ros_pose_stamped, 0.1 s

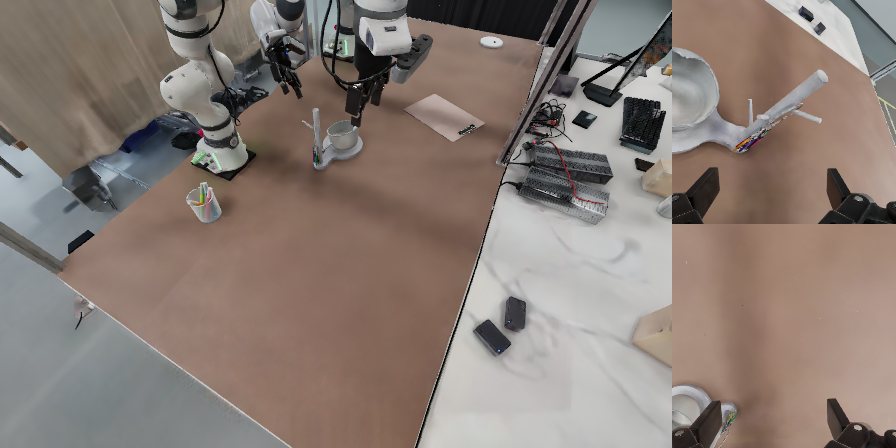R 613 -584 453, -7 1 -100, -4 -100 0, 88. L 197 -306 238, 67 -46 -58, -2 -79 61, 88. Camera 859 -1144 868, -30 51 -81, 87 49 -2
right_pose: {position: {x: 0.6134, y: -0.5837, z: 0.4533}, orientation: {x: -0.999, y: 0.021, z: 0.034, w: 0.003}}
right_gripper: {position: 0.0879}
left_pose: {position: {x: 0.1971, y: -0.3058, z: 0.2376}, orientation: {x: 0.882, y: 0.109, z: 0.341, w: 0.305}}
left_gripper: {position: 0.0880}

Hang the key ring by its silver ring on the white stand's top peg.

left_pose: {position: {x: 0.1967, y: -0.3026, z: 0.2398}, orientation: {x: 0.883, y: 0.111, z: 0.344, w: 0.300}}
left_gripper: {position: 0.0881}
